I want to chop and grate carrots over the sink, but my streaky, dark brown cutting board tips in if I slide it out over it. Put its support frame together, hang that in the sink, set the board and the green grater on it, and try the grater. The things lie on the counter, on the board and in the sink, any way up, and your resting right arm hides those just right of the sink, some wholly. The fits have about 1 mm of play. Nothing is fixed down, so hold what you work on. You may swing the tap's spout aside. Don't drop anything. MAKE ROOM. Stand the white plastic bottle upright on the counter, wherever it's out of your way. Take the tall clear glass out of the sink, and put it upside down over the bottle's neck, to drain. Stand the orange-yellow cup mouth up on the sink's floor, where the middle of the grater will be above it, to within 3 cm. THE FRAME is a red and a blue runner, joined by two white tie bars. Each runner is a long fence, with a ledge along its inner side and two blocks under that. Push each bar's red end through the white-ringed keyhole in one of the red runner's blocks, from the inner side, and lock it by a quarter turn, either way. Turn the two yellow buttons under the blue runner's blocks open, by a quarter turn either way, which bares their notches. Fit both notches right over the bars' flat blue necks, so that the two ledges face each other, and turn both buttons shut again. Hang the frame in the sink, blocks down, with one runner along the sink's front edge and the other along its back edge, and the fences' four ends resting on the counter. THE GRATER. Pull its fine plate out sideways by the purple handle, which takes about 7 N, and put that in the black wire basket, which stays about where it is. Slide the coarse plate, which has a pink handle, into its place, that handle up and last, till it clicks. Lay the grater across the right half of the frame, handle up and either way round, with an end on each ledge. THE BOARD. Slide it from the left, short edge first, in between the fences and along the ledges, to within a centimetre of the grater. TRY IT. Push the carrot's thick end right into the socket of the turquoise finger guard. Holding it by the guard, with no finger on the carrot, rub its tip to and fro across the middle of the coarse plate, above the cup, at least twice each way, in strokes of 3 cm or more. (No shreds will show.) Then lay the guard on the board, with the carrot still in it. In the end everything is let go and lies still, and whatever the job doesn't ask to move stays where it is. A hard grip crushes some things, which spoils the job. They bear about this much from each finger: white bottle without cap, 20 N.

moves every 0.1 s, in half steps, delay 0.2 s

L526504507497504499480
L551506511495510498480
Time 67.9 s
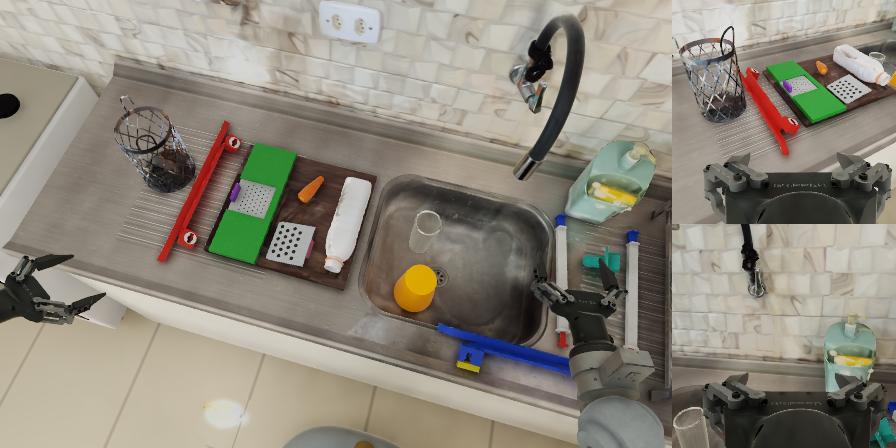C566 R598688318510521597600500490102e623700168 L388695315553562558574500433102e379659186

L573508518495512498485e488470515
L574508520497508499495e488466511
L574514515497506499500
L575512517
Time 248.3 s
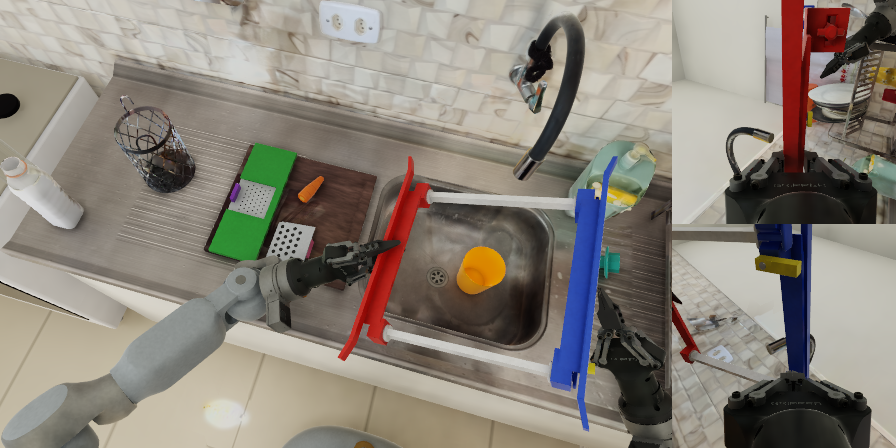C566 R593659294455452575561422487000e649638166 L525669317589456516546587482022e392687243

R476496438508494489500
R483494455507496492500
R488494464506496494500
R488494468504496495500
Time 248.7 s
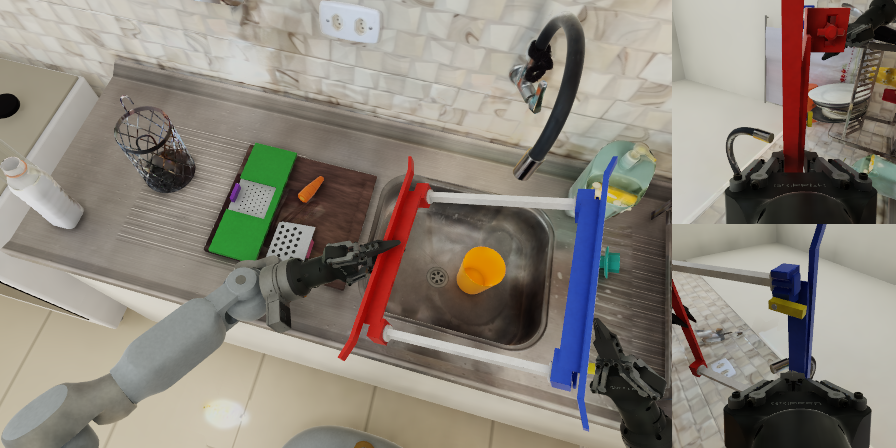C566 R589659283448452571555418485000e647640157 L525669317589456516546587482022e392687243

R490494472503496494500
R490496476502496495500
R494494480
R493496483501498497500
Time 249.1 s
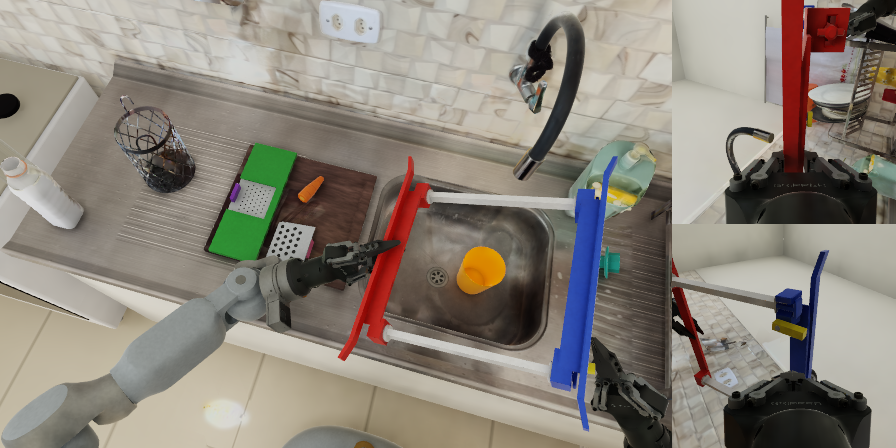C566 R586659277444452568552416484000e644641151 L525669317589456516546587482022e392687243

R494496485e496492493
R495498487503498496500e498490496
R493500486
R494500489
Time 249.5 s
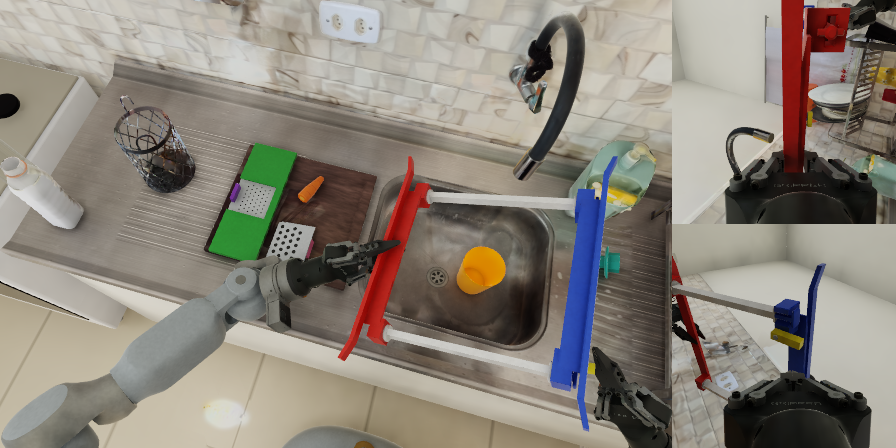C566 R586658275442453567551415484000e643641147 L525669317589456516546587482022e392687243

R496498493
hold
hold
hold
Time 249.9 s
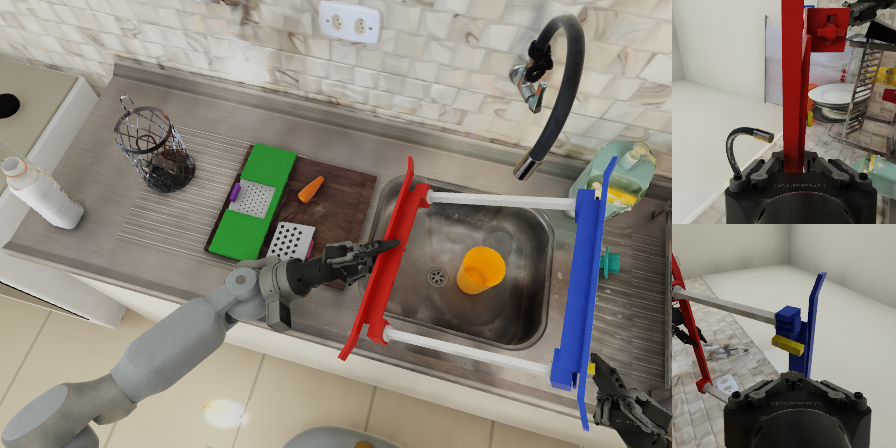C566 R585658273441453566550415484000e642641146 L525669317589456516546587482022e392687243

hold
R493494504
R486488512
R482478517
R478474518
R484478491
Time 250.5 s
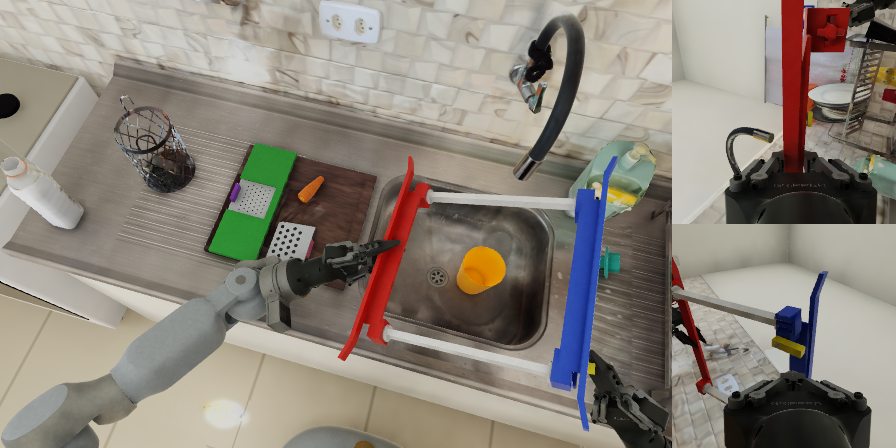C566 R583657274442453566550415484000e642641146 L525669317589456516546587482022e392687243

R489484463
R496492462
R493494470e484486474
R487498475e493482486
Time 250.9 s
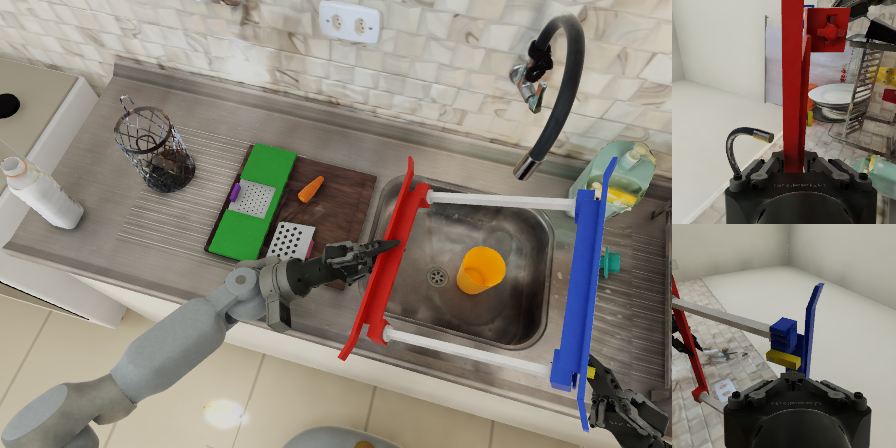C566 R580653271441453566550415484000e640641142 L525669317589456516546587482022e392687243

R484502479
R482504483
R478506484
R477508490
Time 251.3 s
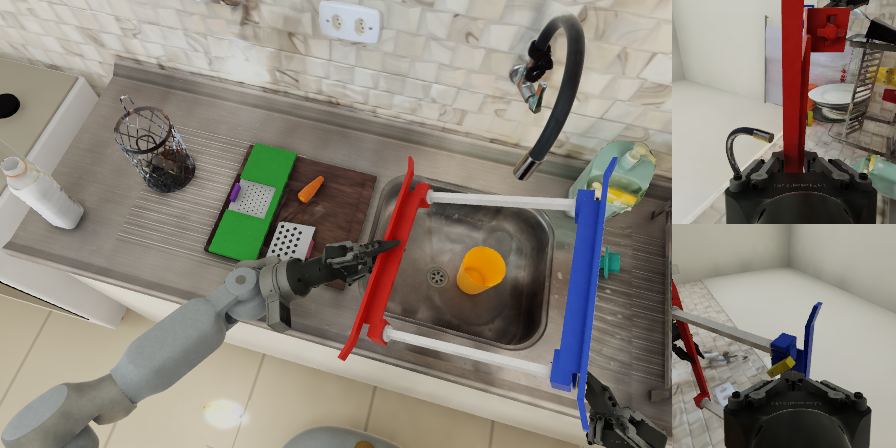C566 R578653266441453566550415484000e638639139 L525669317589456516546587482022e392687243

R478510493
R485506497e510490515
R493502499e506490511
R503506494
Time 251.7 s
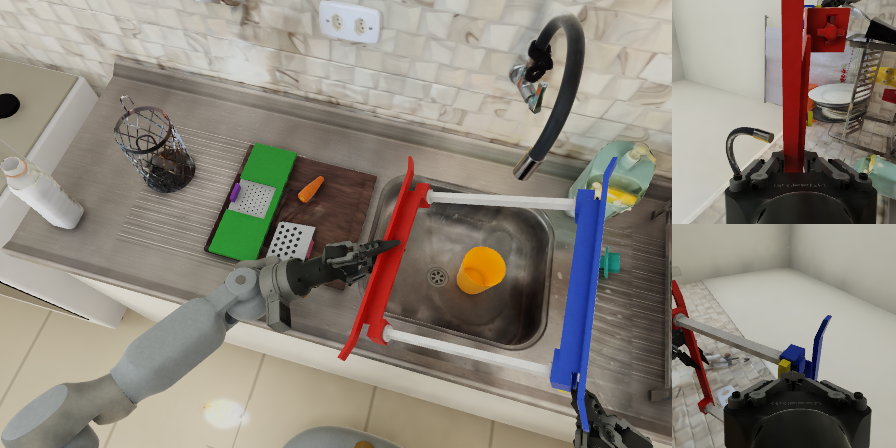C566 R574655264441453566550415484000e638638139 L525669317589456516546587482022e392687243

R512510489
R518514491
R515512494
R512510493
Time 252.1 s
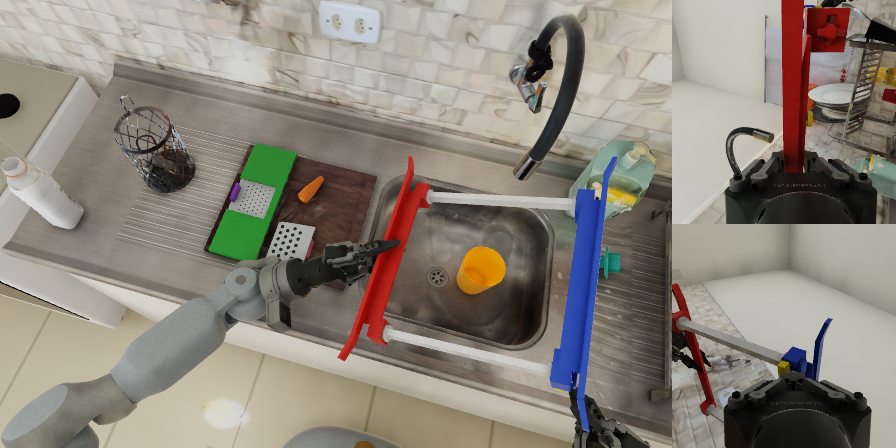C566 R574656263441453565550415484000e638637139 L525669317589456516546587482022e392687243

R512510493
R514510493e503486505
R512510493e505484509
R505508497
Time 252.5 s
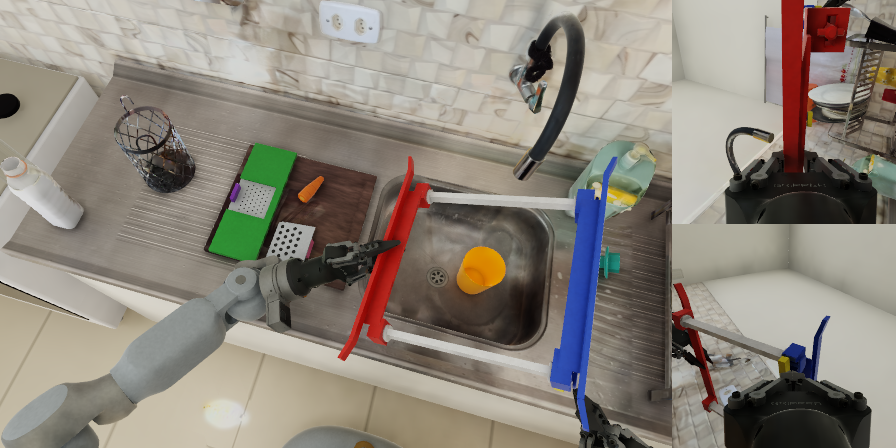C566 R576657262441453566550415484000e638637138 L525669317589456516546587482022e392687243

R503502501
hold
hold
hold
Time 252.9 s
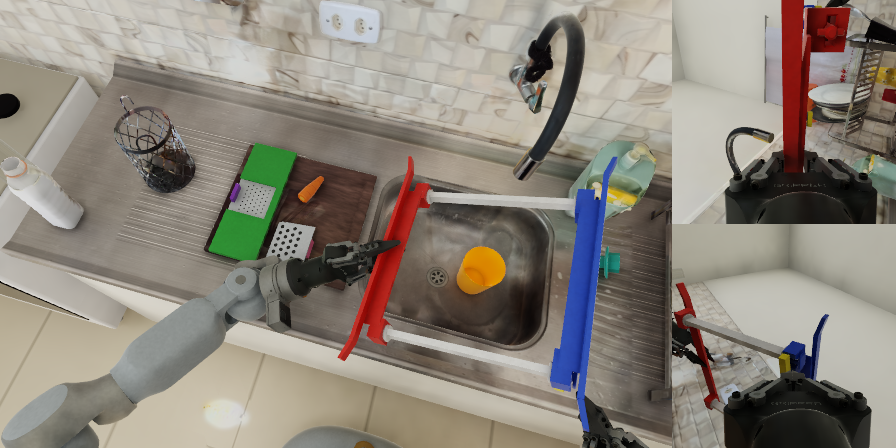C566 R578658261441453566550415484000e638635139 L525669317589456516546587482022e392687243

hold
R497514490499500498540 L499508503500492504490
R494526480499500498540 L497514508498486510490
R498534488495504503540 L495522503498478517490
R502538499492508506526 L490526498500474521490e459446479
R503540514489512510514 L491532491500472521490e463450477
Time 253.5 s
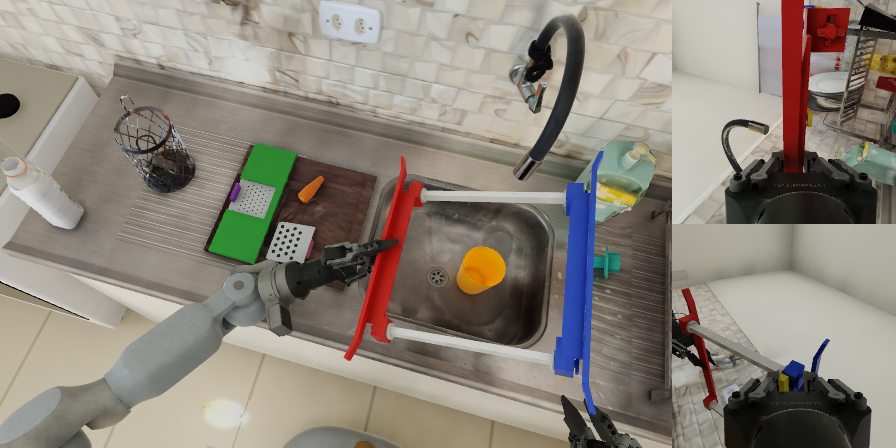C566 R577660259441453566549414484028e638635139 L525671318589460522544589484022e390686241

R505544527486516512506 L492534489501472520490
R507540544484516513500 L493532488501474515490
R510536553482516514500 L494528492503478514490
R508532550483512511500 L497524495504482512490
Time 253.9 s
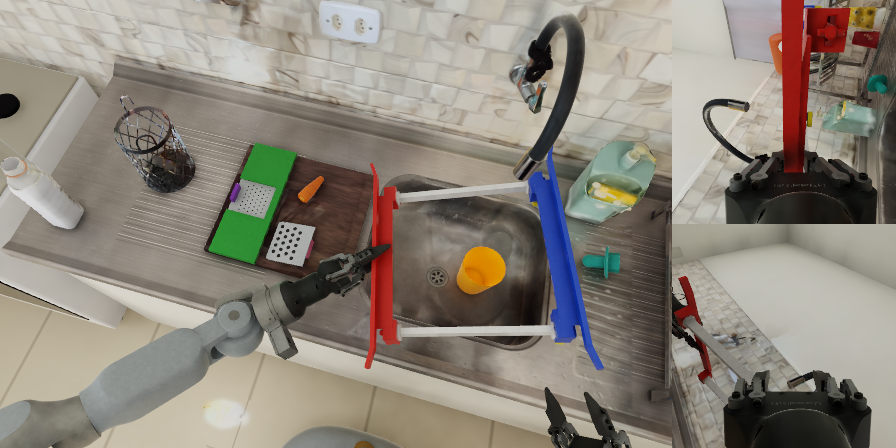C566 R579670263452456576553417485053e642636147 L522680320587475544531595493022e383676236

R506530551483512511500 L499522498505484509490
R508530559483514511500 L499522498504486507490
R503526557485512510500 L499524498501488506490
R500522559484512508500 L499522503501488506490
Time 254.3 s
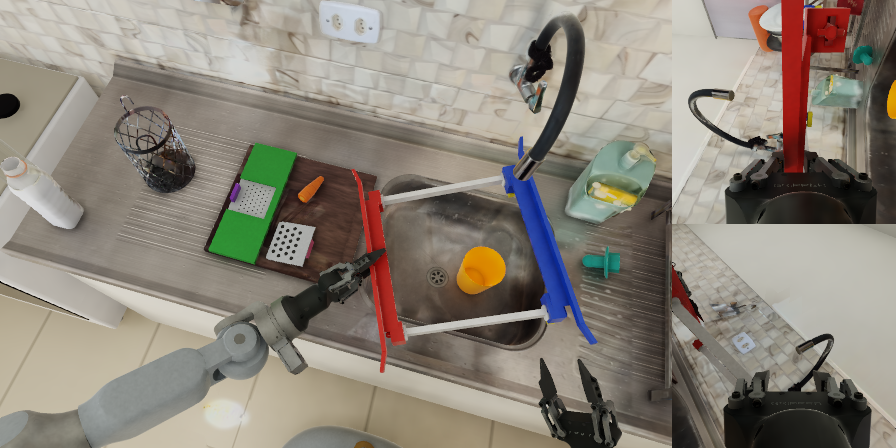C566 R582677274465462586559420489053e647638157 L521685320581481555523597500022e382676233

R501520565482512509500 L499524503504486507490
R496512561484510508500 L499522503504486507490
R494508562483510507500e507514539 L500524504502488508490
R494508566481512508500e506516542 L501524506505486509490
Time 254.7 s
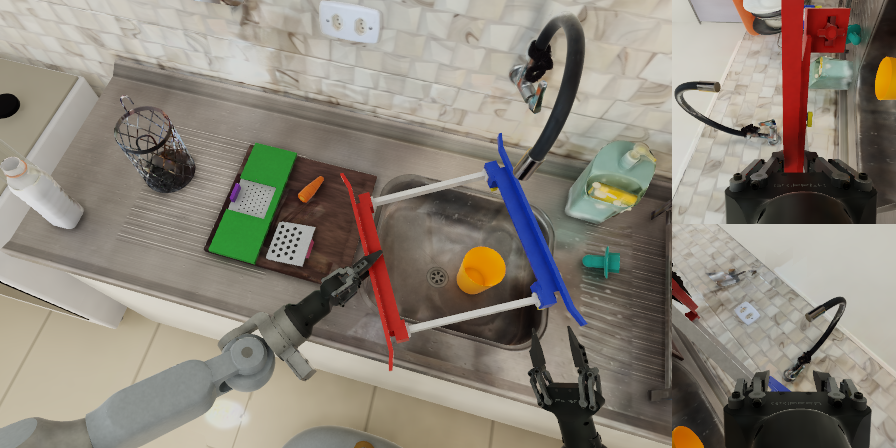C566 R584683286477473593563423493053e650641169 L520691322576484563517598504022e383680231

R493504560483510507500 L502522508506488508490e517534482
R487504561482510505500 L502516508505492504490e517530484
R489504569480512504500 L497514511502492504490
R483496561484508504500 L497510508502494504490
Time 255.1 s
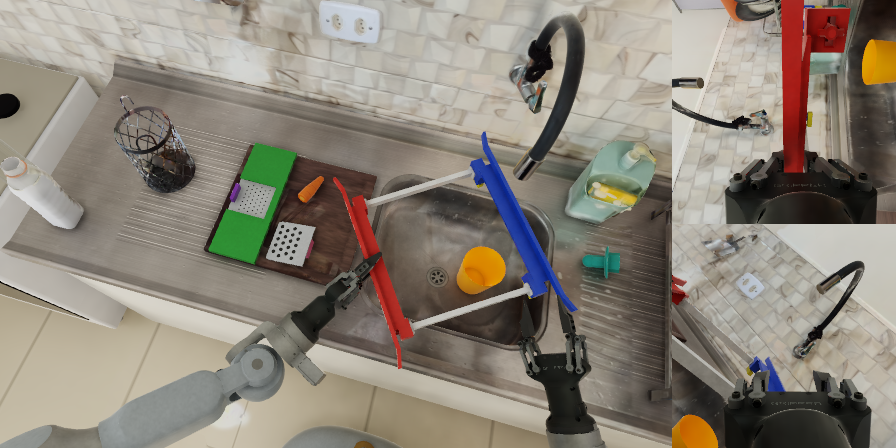C566 R585687298487486598566425498053e651643179 L520696323572486569511599508022e386685229

R484496560483510502500 L501510506505494504490
R485504567478512500500 L502512508505494504490
R482494557484508499500 L502510508502494504490
R482498557485510497500 L502510508502494504490
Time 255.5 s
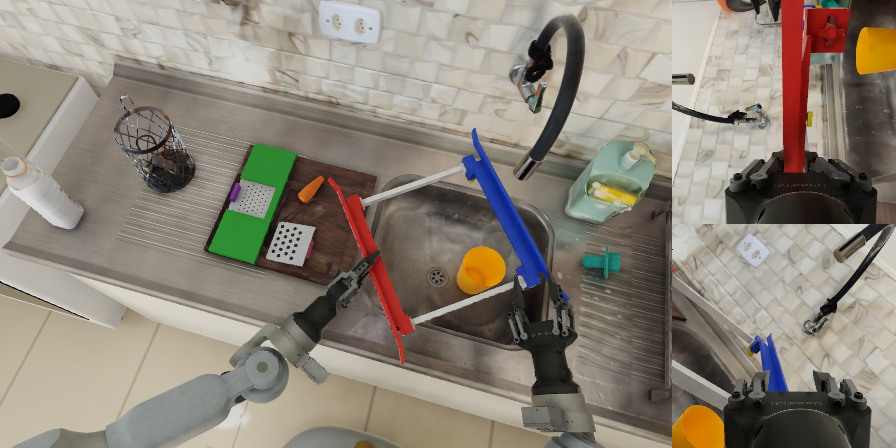C566 R583690310497503600568427504053e651645192 L519698325568487572508599510022e388688227

R489512565478516493500 L500510509505494504490
R484500551486510496500 L501510506504496503490
R486502550486510494500 L501504502
R493522556477518490500
